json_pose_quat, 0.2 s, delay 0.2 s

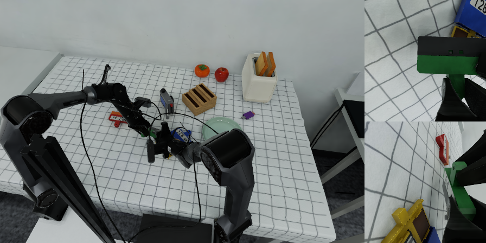R 298 5 78, 59 67 -44, 51 10 85, 18. L 296 53 84, -6 -35 -93, -42 -84 35, 20. Camera -158 -172 766, 61 9 -78, 16 -99 1
{"right": {"position": [0.298, 0.005, 0.078], "rotation": [0.105, 0.424, 0.735, 0.518], "gripper": 0.018}, "left": {"position": [0.296, 0.053, 0.084], "rotation": [0.182, 0.959, -0.216, 0.009], "gripper": 0.020}}

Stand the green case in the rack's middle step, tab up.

{"right": {"position": [0.298, 0.005, 0.077], "rotation": [0.104, 0.424, 0.736, 0.518], "gripper": 0.000}, "left": {"rotation": [0.182, 0.959, -0.217, 0.009], "gripper": 0.037}}
